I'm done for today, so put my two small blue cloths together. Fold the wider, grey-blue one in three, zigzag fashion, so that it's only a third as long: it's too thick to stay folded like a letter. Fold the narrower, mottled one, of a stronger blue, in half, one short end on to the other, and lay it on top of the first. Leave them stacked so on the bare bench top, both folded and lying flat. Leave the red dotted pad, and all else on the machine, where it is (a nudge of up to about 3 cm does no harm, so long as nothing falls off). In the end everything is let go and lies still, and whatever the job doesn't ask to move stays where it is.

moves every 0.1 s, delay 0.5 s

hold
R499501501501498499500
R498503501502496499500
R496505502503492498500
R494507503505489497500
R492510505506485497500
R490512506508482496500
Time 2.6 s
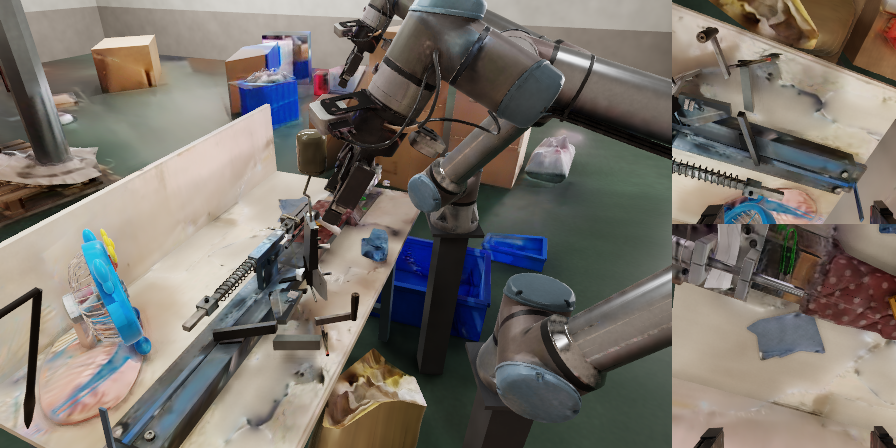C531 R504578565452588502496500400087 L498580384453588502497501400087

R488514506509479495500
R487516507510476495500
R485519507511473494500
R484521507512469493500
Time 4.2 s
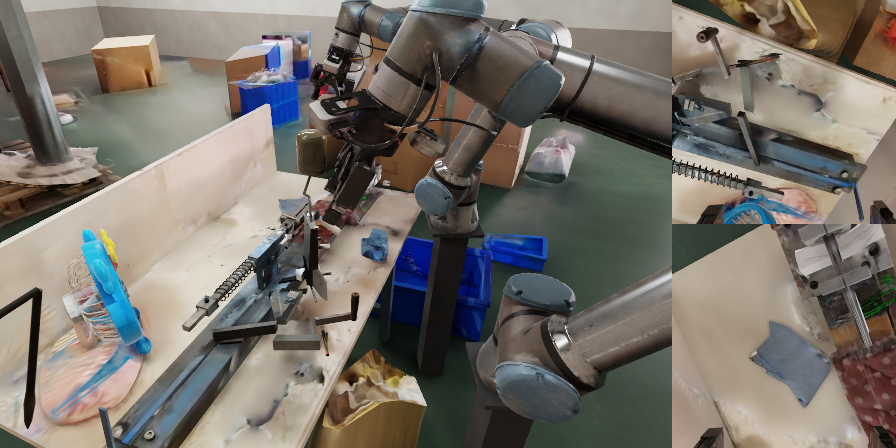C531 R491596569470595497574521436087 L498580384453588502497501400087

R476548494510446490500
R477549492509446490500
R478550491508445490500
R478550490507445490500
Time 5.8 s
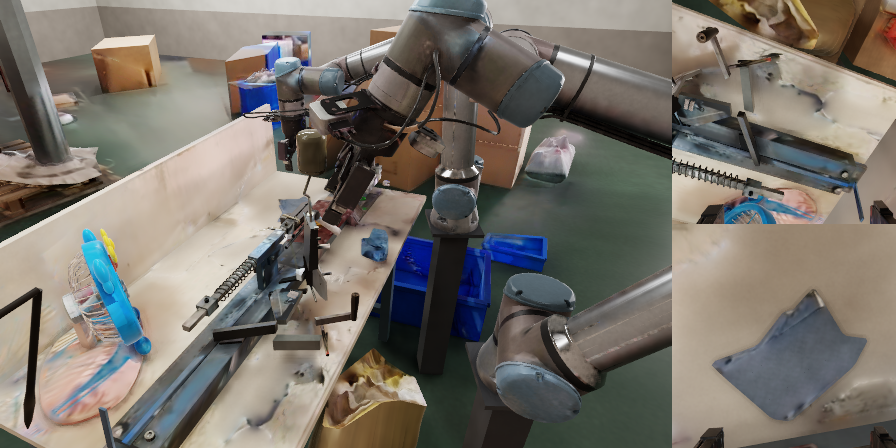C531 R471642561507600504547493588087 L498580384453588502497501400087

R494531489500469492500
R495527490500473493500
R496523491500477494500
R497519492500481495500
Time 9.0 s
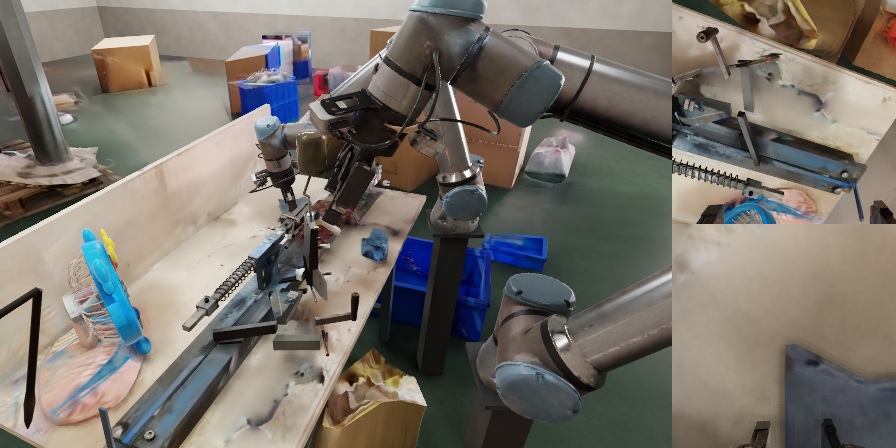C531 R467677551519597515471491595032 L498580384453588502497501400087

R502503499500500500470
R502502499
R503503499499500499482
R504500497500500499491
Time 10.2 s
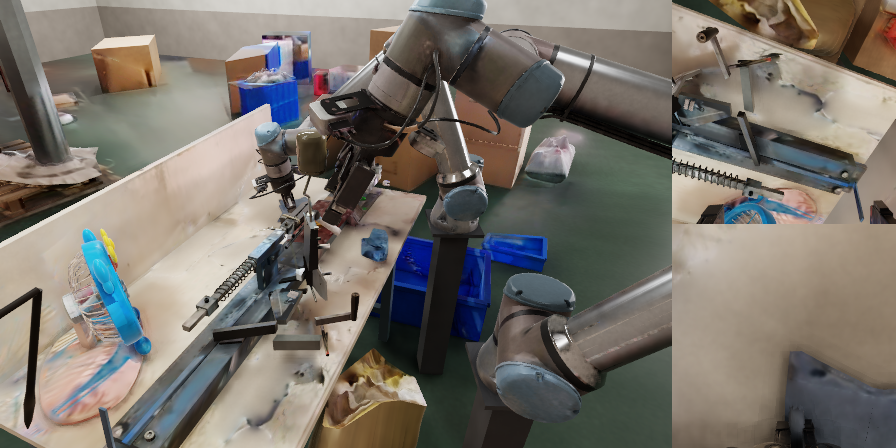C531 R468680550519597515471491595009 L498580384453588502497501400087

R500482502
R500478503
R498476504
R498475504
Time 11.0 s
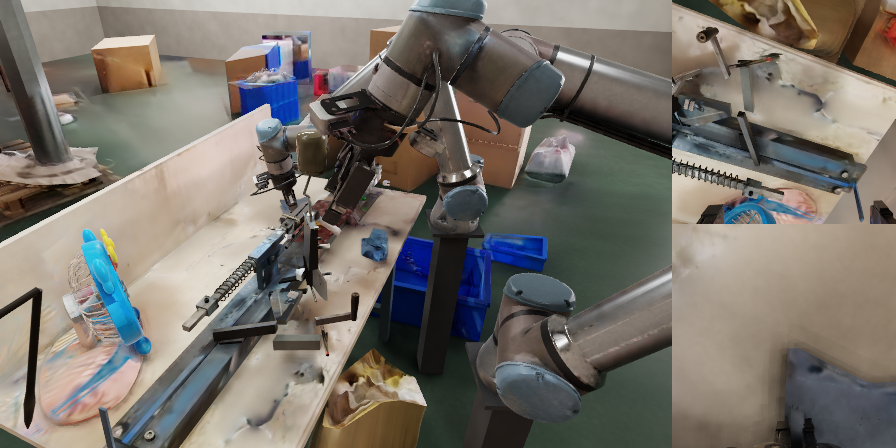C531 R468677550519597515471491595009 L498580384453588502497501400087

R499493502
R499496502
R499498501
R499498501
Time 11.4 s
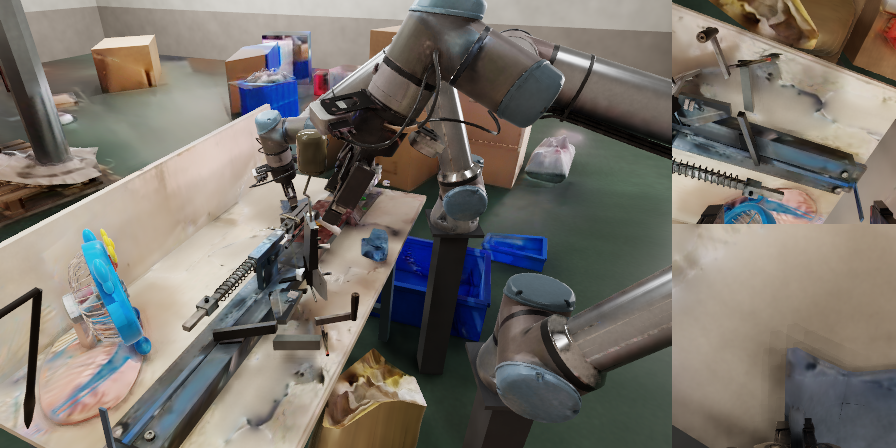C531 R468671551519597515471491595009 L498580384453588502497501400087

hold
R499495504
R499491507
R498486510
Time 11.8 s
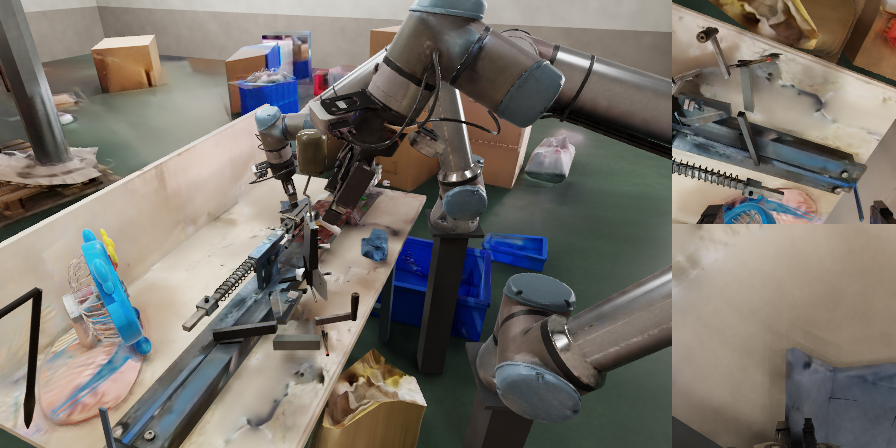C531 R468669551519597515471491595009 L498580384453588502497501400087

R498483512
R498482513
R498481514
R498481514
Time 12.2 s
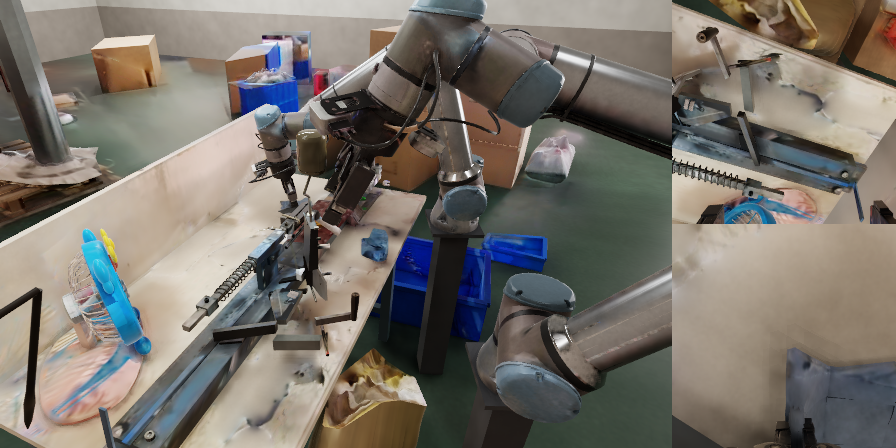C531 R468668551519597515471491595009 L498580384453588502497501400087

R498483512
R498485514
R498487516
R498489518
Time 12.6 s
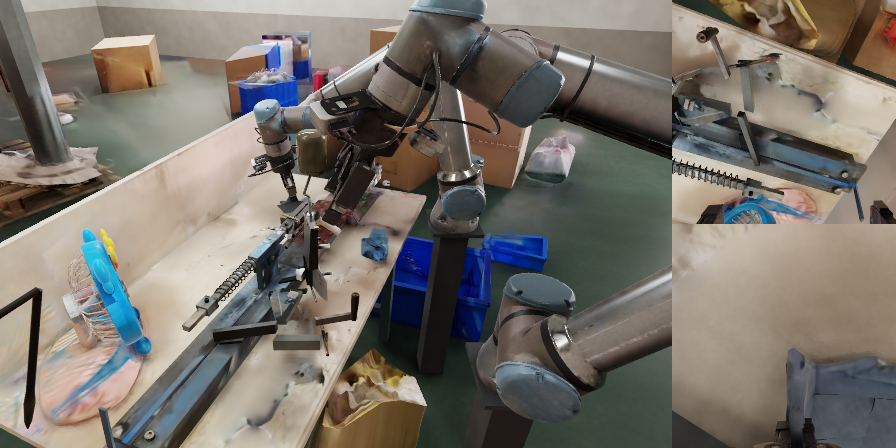C531 R467664554519597515471491595009 L498580384453588502497501400087

R497489520
R497490521
R497490521
R497490521
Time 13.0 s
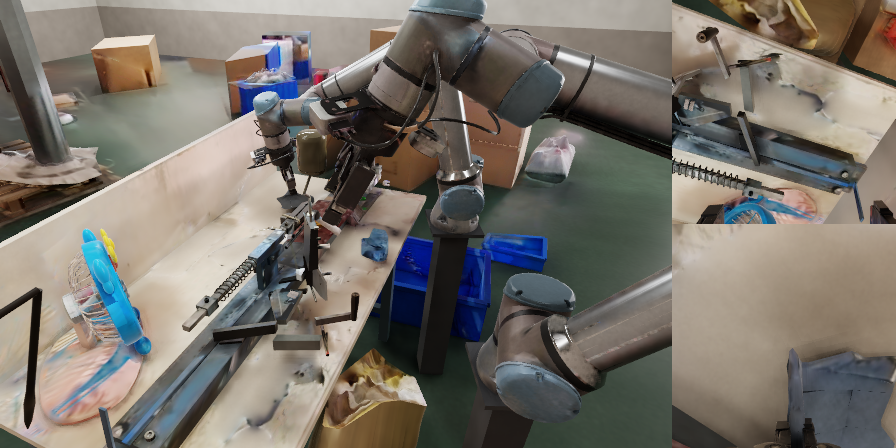C531 R467660557519597515471491595009 L498580384453588502497501400087

R497490521
R497492521
R497495522
R497497523
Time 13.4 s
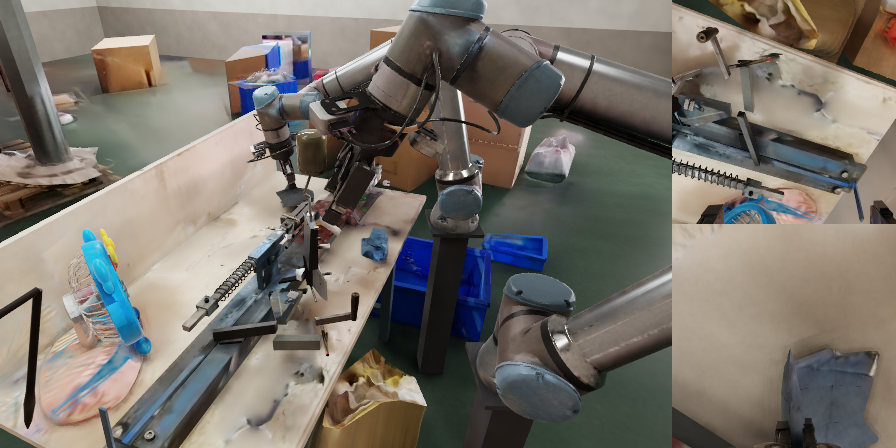C531 R466657562519597515471491595009 L498580384453588502497501400087

R496499524
R496500524
R496501524
R496501524
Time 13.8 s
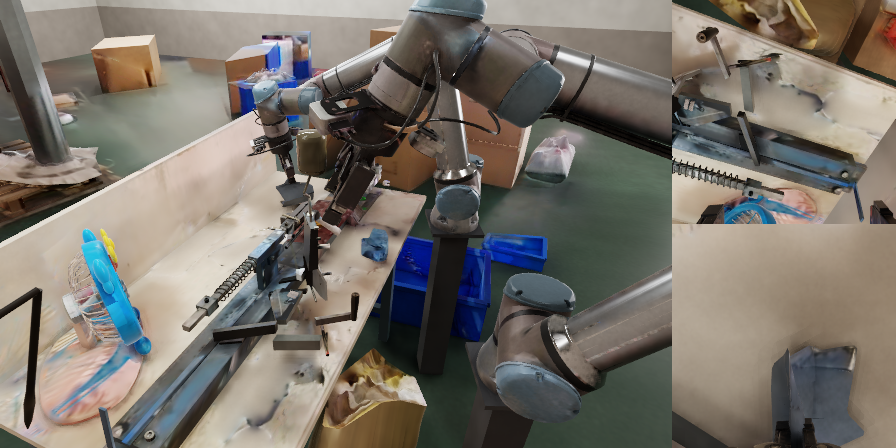C531 R465655567519597515471491595009 L498580384453588502497501400087

R497501522
R497504522
R497506521
R497509522
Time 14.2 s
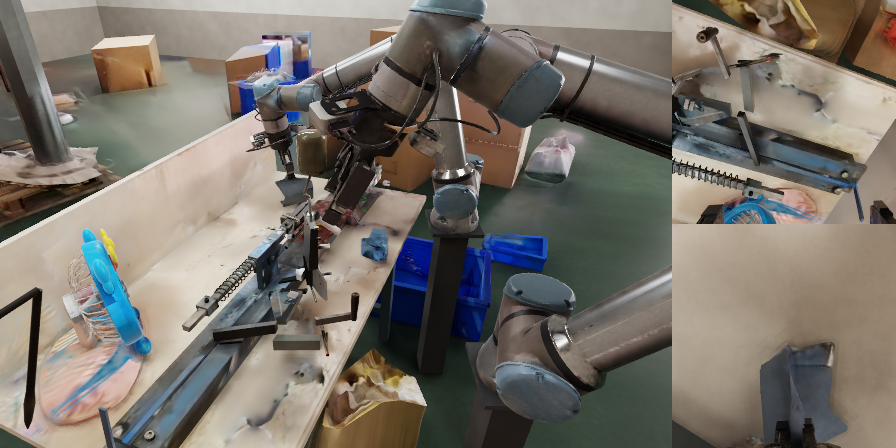C531 R464653573518597515471491595009 L498580384453588502497501400087

R496510522
R496511522
R496511523
R496511523
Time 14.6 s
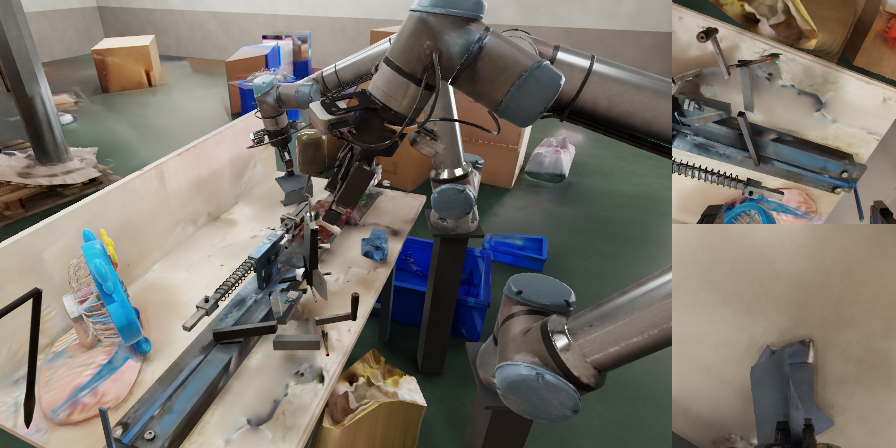C531 R463653579518597515471491595009 L498580384453588502497501400087

R497510518
R497512517
R498514516
R497516516
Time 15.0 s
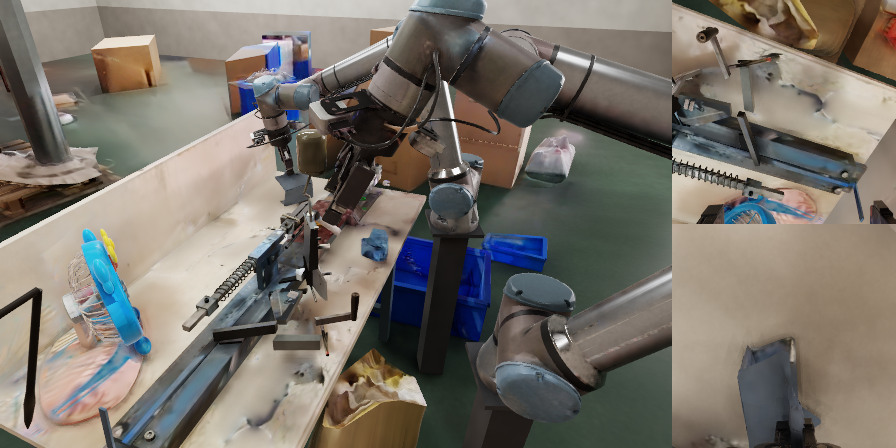C531 R463655584519597515471491595009 L498580384453588502497501400087

R497517517
R497518517
R497519518
R498516514
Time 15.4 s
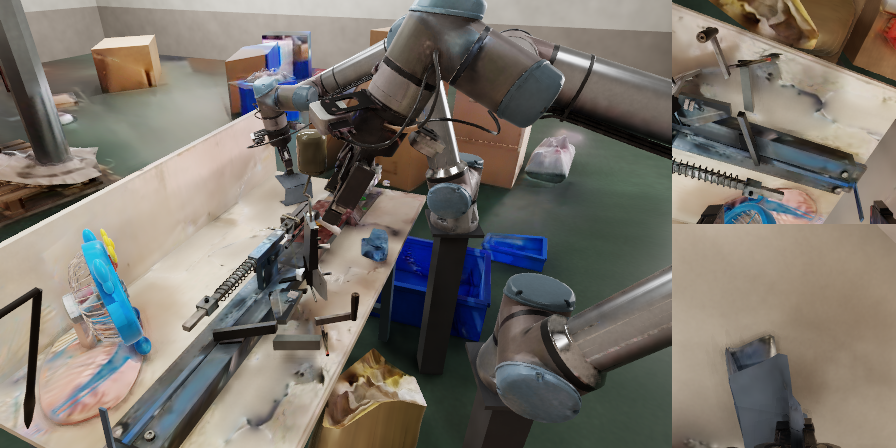C531 R462657589519597515471491595009 L498580384453588502497501400087

R498517513
R498518512
R498520512
R498521511
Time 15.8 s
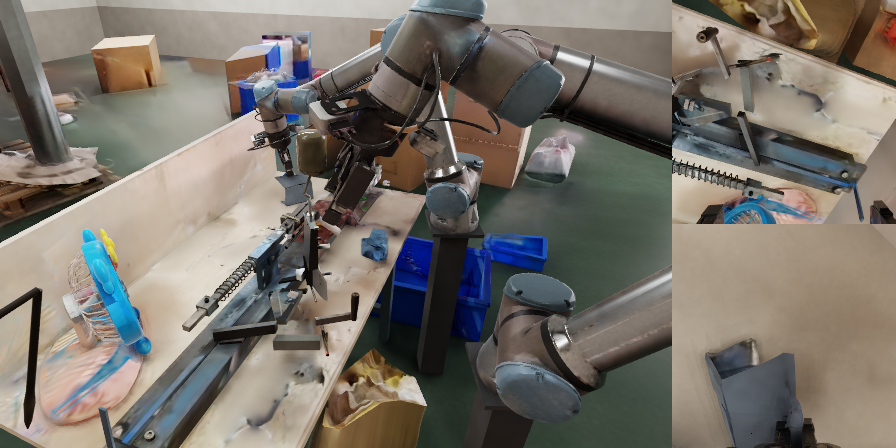C531 R461661593519597515471491595009 L498580384453588502497501400087

R500512504
R501504497
R503496491
R503490487
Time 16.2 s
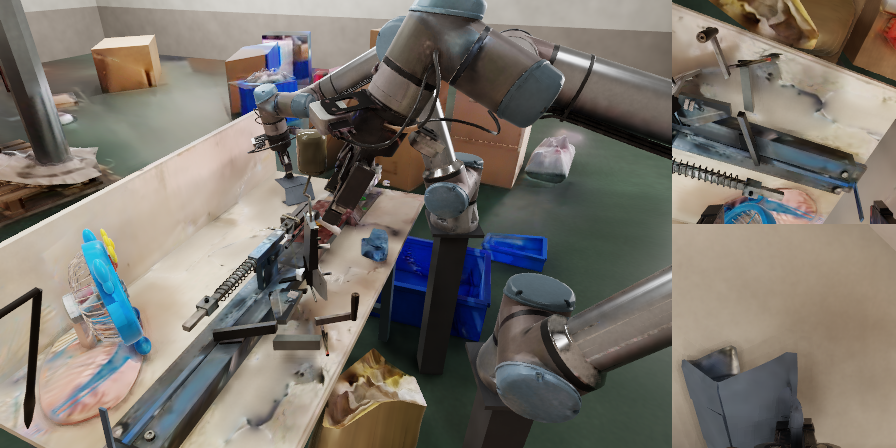C531 R460664596518597515471491595009 L498580384453588502497501400087

R503486483
R503488486
R503491483
R504494481
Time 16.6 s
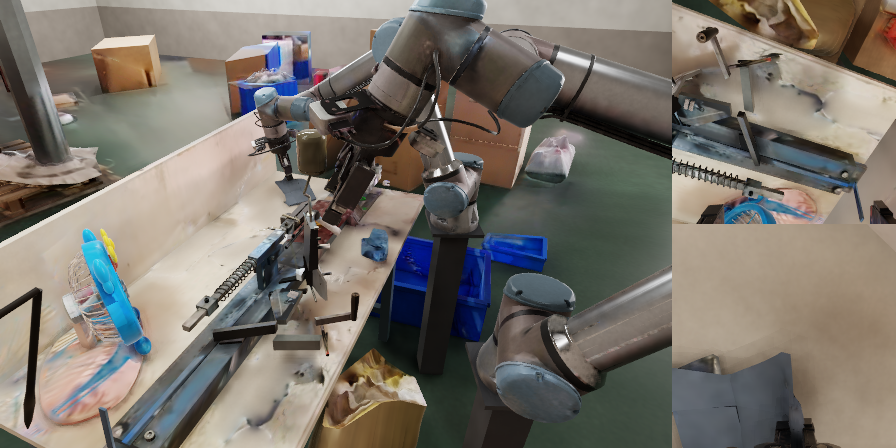C531 R460667598518597515471491595009 L498580384453588502497501400087

R504496478
R504497476
R504498478
R504501478
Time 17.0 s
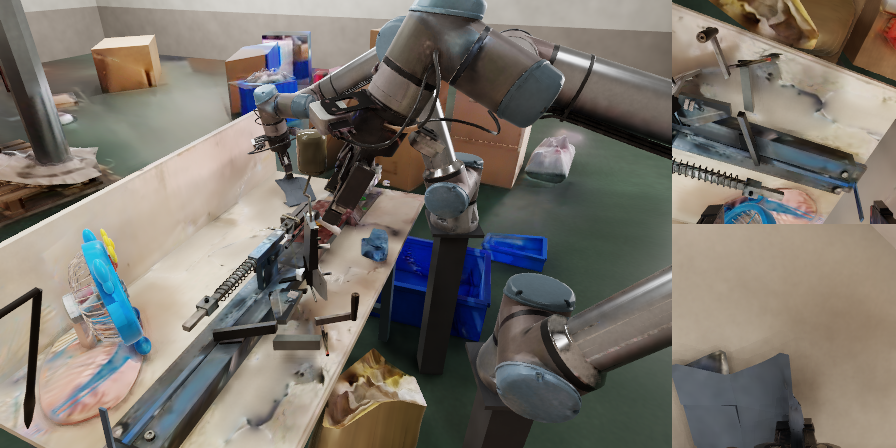C531 R461664595518597515471491595009 L498580384453588502497501400087

R504503477
R504505476
R504507475
R504507477
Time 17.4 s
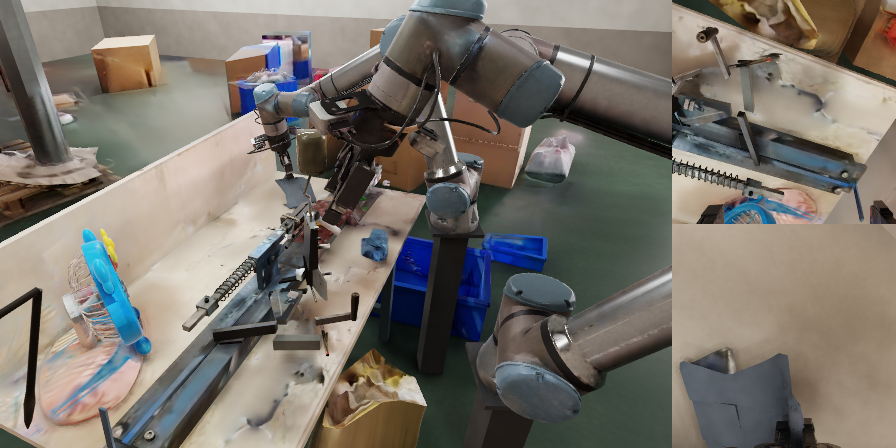C531 R461662591518597515471491595009 L498580384453588502497501400087

R504510478
R503513480
R503515480
R503517481
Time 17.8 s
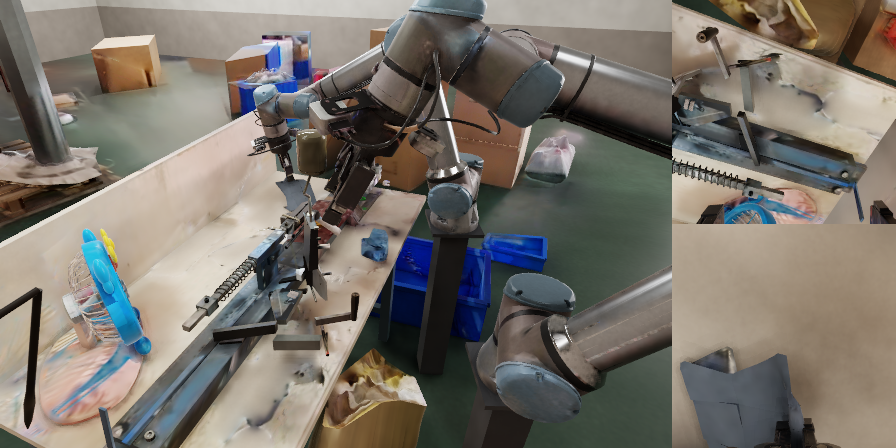C531 R462662586519597515471491595009 L498580384453588502497501400087

R503517483
R503520486
R502522489
R502524491
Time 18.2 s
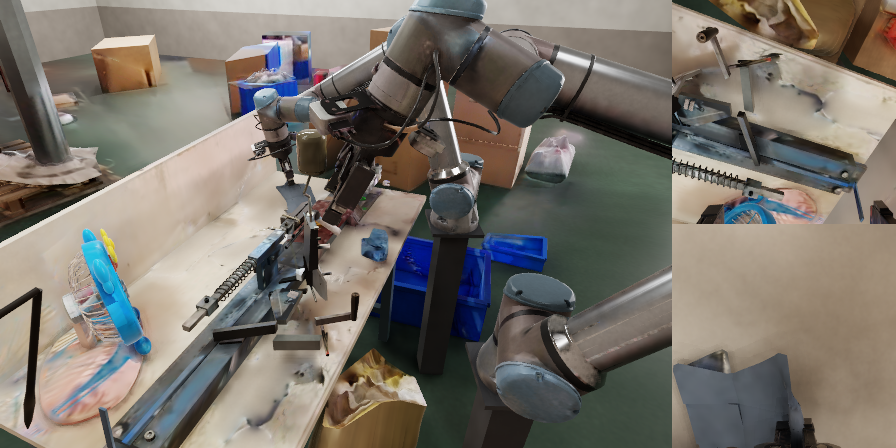C531 R463664581519597515471491595009 L498580384453588502497501400087

R502526493
R502521495
R501516496499500499517
R501511497499500499517
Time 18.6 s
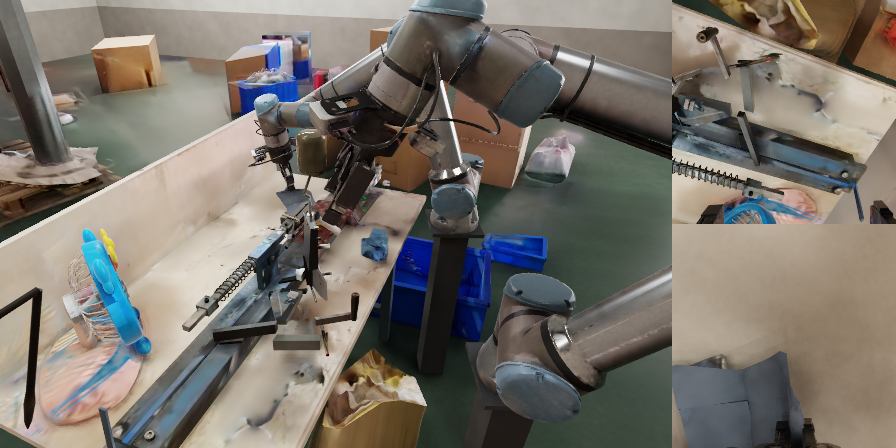C531 R464667577518597515471491595009 L498580384453588502497501400087

R501507497499500499517
R501505498500500500517
R501504498500500500511
R501503498
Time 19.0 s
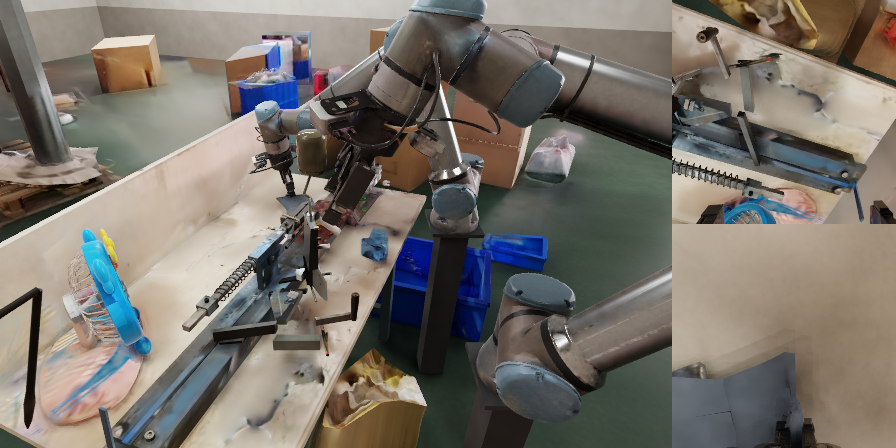C531 R464672576518597515471491595009 L498580384453588502497501400087

R501502499
hold
hold
hold
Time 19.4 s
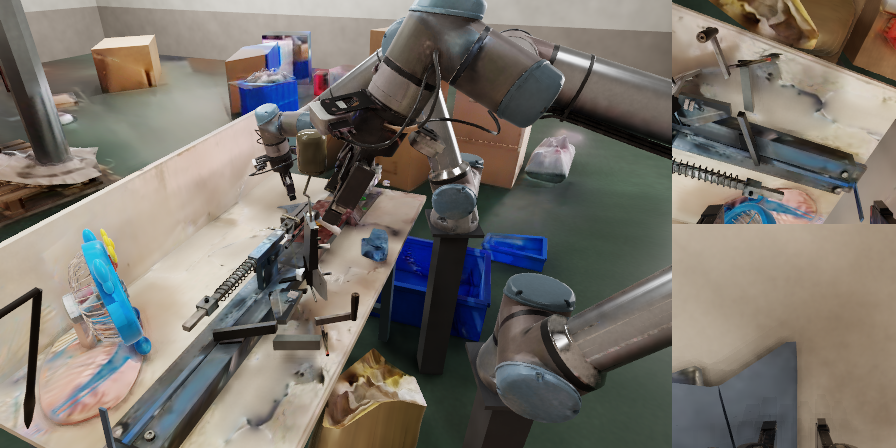C531 R464674575519597515471491595026 L498580384453588502497501400087

hold
hold
R500494500
R500488500
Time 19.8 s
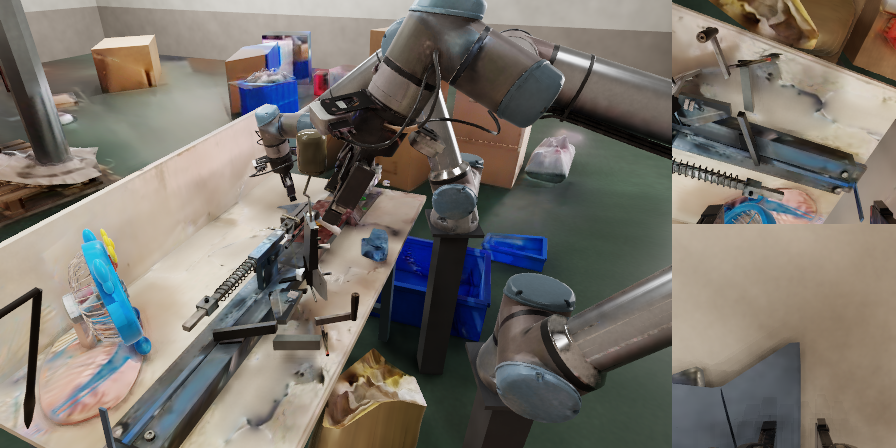C531 R464674575519597515471491595026 L498580384453588502497501400087

R500482500
R499476500
R499474500
R499474500
R499473500
R499473500
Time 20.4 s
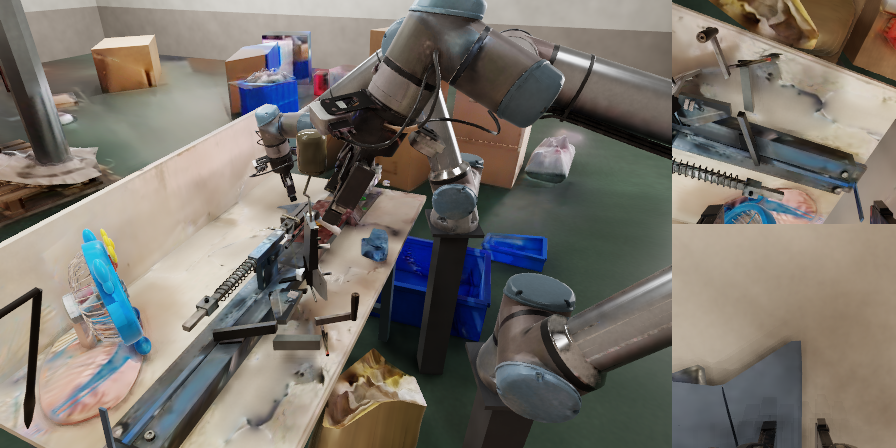C531 R464674575519597515471491595026 L498580384453588502497501400087

R499478500
R499484500
R499490500
R499494500
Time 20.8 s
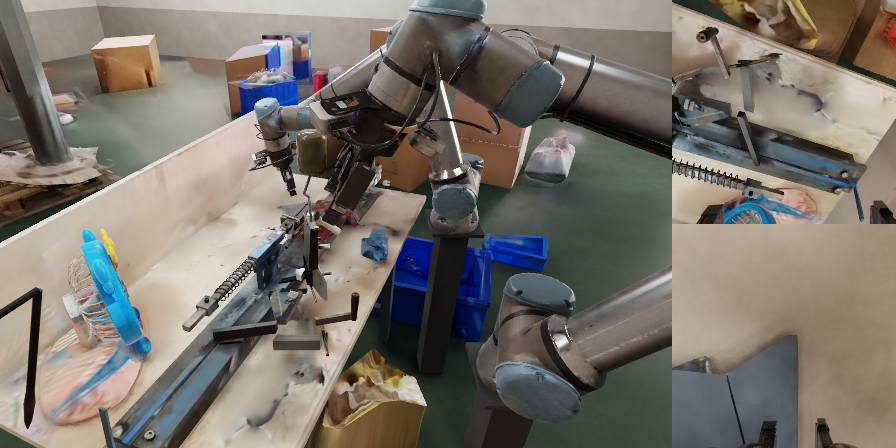C531 R464668575519597515471491595026 L498580384453588502497501400087

R499496500
R499497500
hold
hold
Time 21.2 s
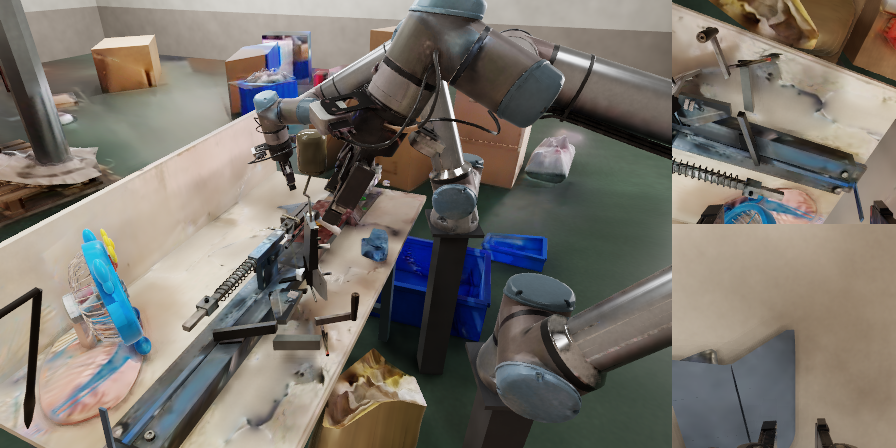C531 R464664575519597515471491595026 L498580384453588502497501400087

hold
hold
hold
R500507501497500502500
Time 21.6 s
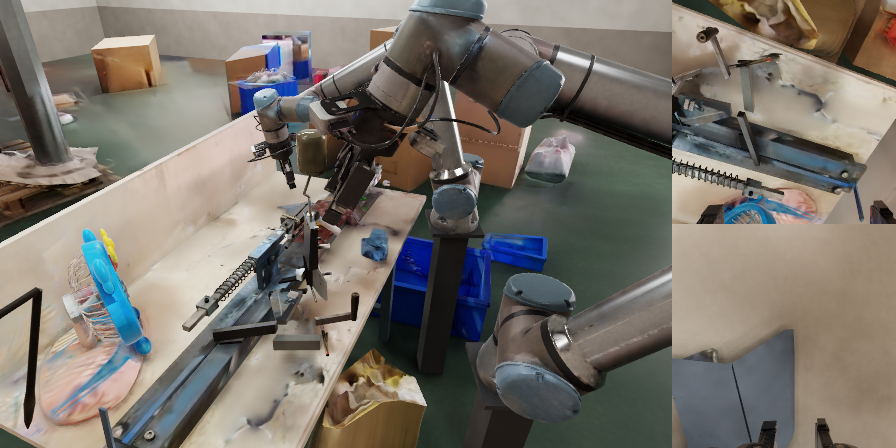C531 R464662575519597515471491595026 L498580384453588502497501400087

R500513501493500505500
R501519502490500507500
R501523502488499508500
R501518502491499507500
R501519502490499507500
R501519502490499508500
R501521502489499508500
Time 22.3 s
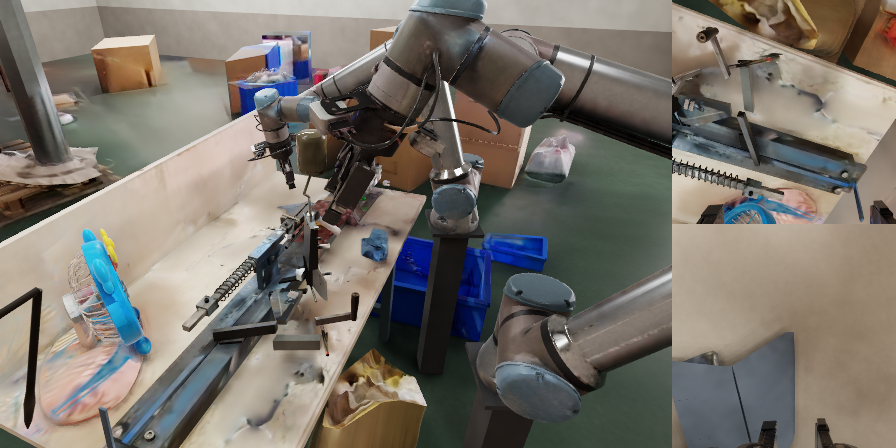C531 R464663575517598513471493595026 L498580384453588502497501400087

R501523502488499509500
R501519501491500507500
R501520501493500505500
R501521500496500503500
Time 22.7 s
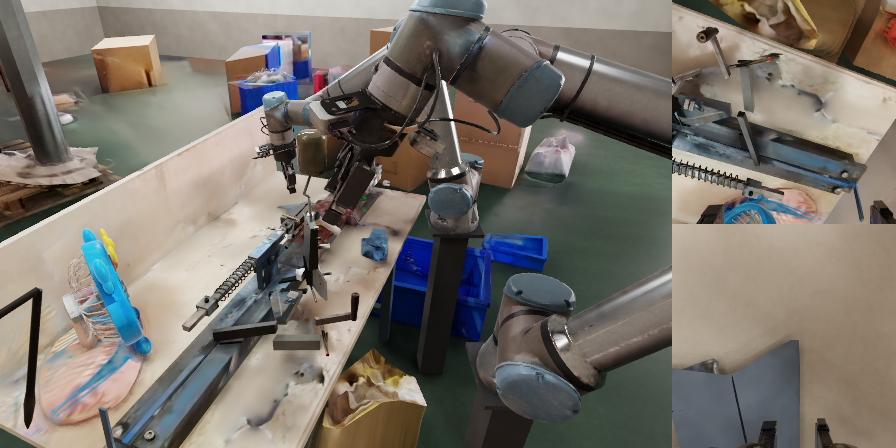C531 R464668575511599504470499595026 L498580384453588502497501400087

R501522500
R501521500
R501519500
R501515500
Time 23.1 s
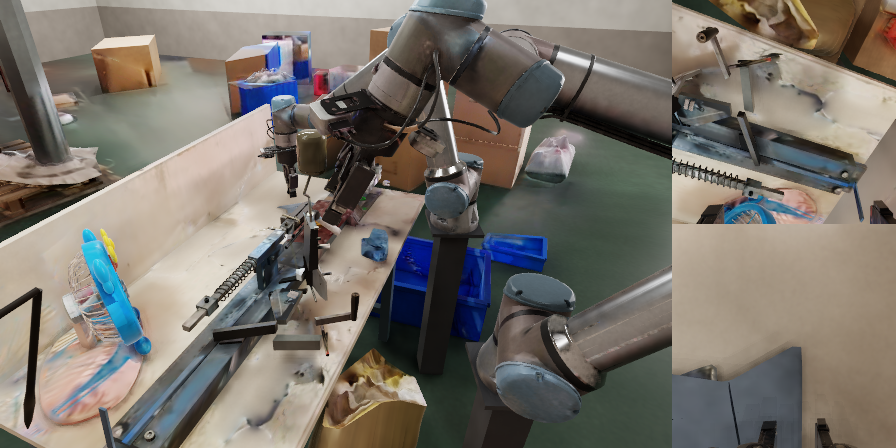C531 R464672576504600495470506595026 L498580384453588502497501400087

R501511500
R501507500500500500474
R501505500500500499474
R501504500500500499474
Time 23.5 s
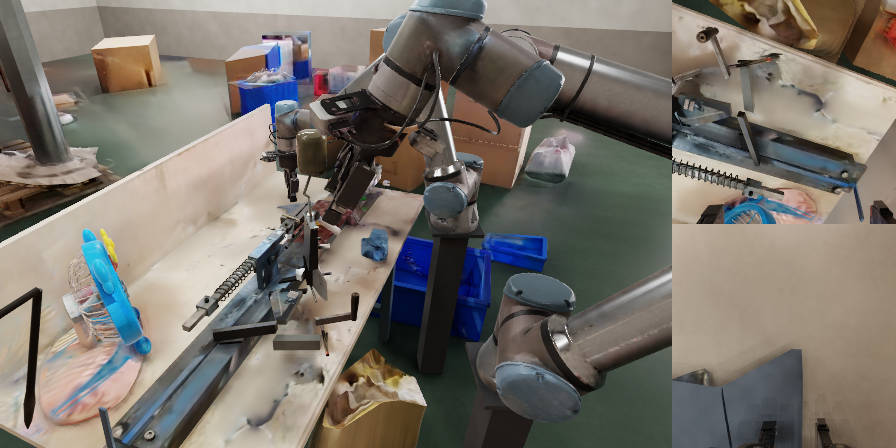C531 R464677576502600493469507595026 L498580384453588502497501400087

R501503500
R501502500500500500486
R501500500500500500491
R500500500500500500492
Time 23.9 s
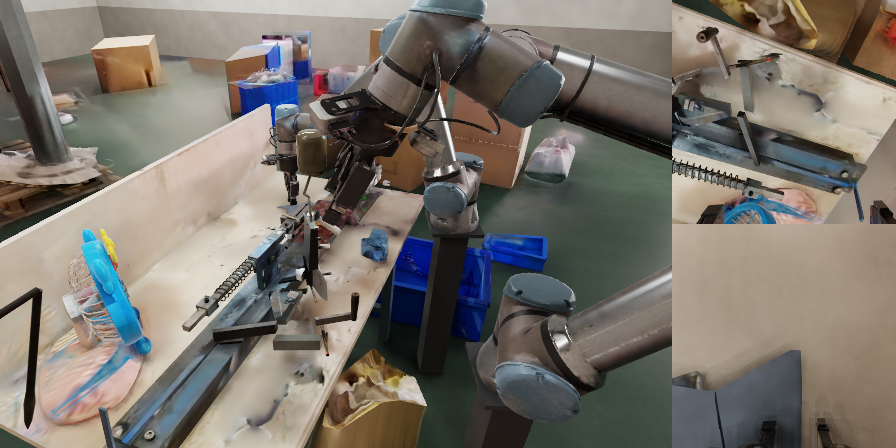C531 R464679576502600493469507595026 L498580384453588502497501400087

R500500500500500500491
R500499500
hold
hold
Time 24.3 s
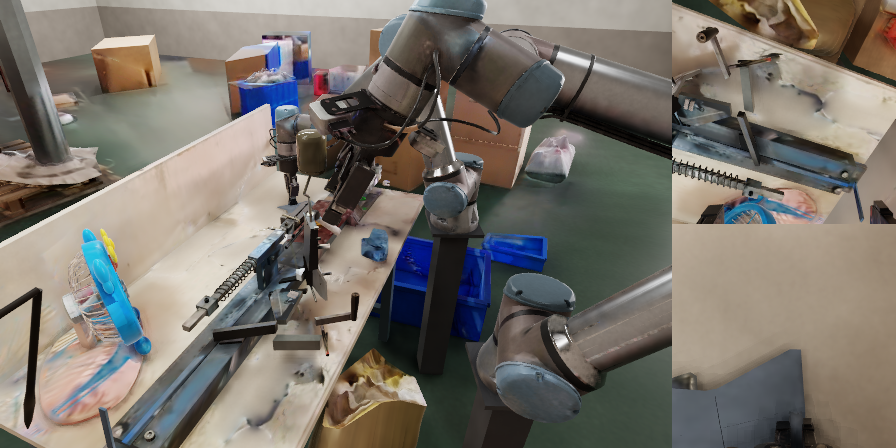C531 R464680576502600493469508595009 L498580384453588502497501400087

hold
R499494502
R497489505
R496483507
R495482508
R493483511500502501491
R491486514500504501491
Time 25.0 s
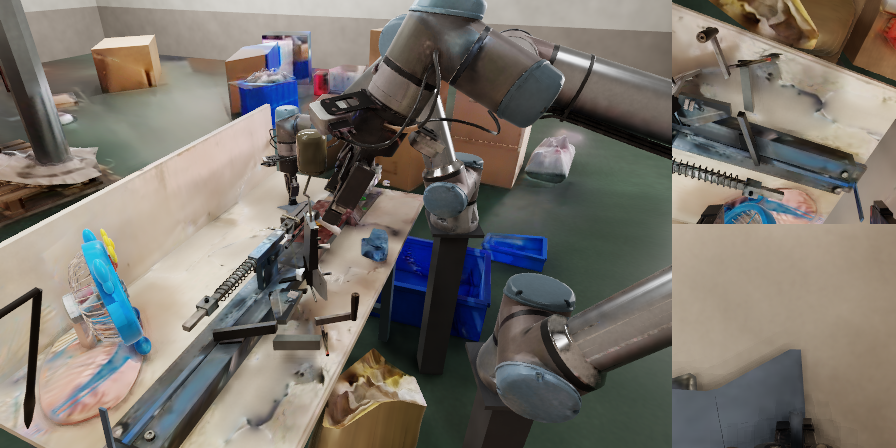C531 R464680576503600493469508595009 L498580384453588502497501400087

R489488517500506501491
R488489518500507500491
R489491518500507500491
R489493516500507500491
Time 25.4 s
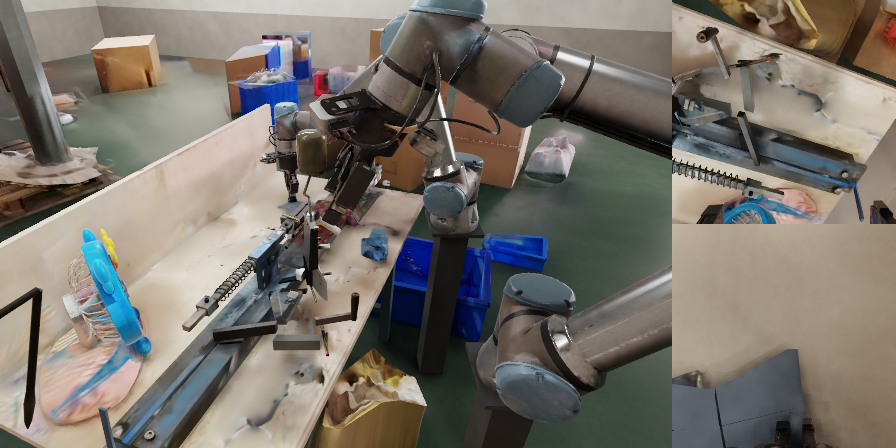C531 R464678577503600492470508595009 L498580384453588502497501400087

R490493515500506500491
R491494514500506500491
R492495513500506500491
R493496512500505500491
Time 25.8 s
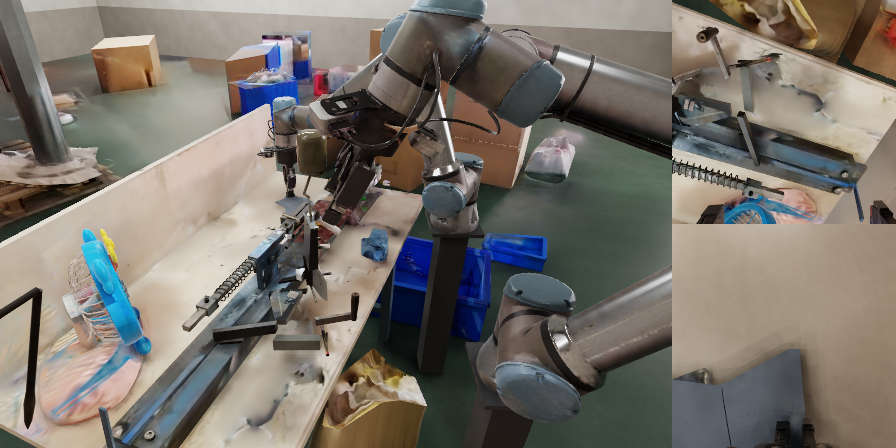C531 R461674580502600492473508596009 L498580384453588502497501400087

R493497511500505501491
R493497510500504501491
R494498509500504501491
R494498508500503500491
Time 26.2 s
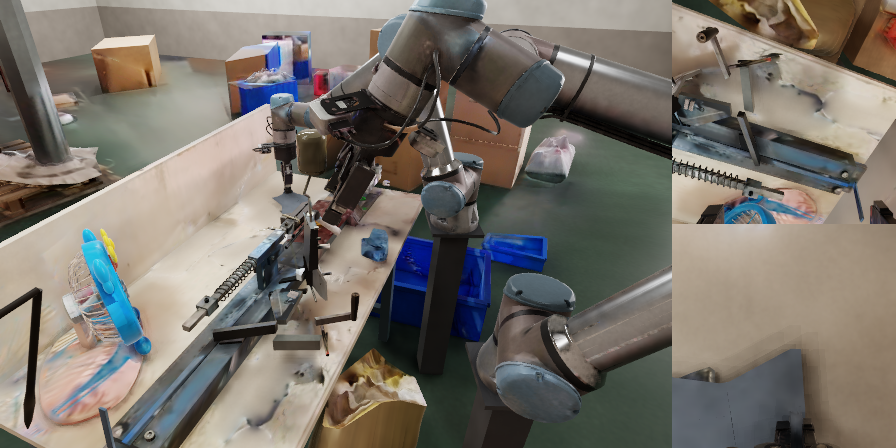C531 R459673584502600492478508597009 L498580384453588502497501400087

R495498507500503500491
R495498506
R496498506500503500491
R496499505
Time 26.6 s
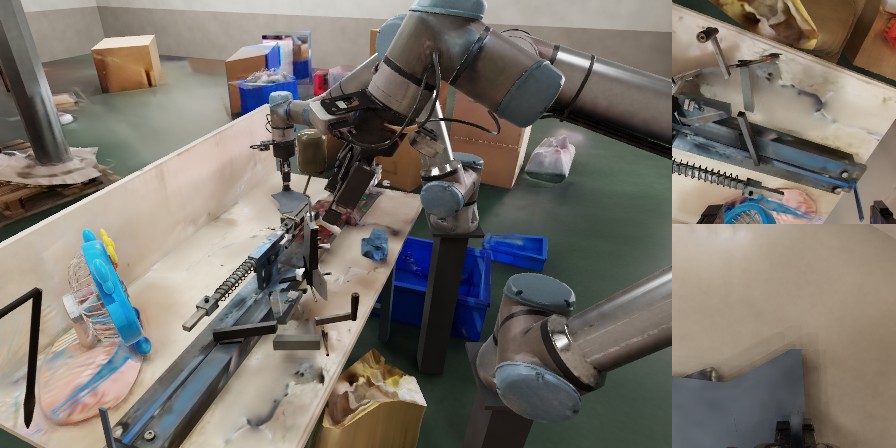C531 R458672586502600492482508598009 L498580384453588502497501400087

R497499505
R497499505
R497499505500502500491
R497499504
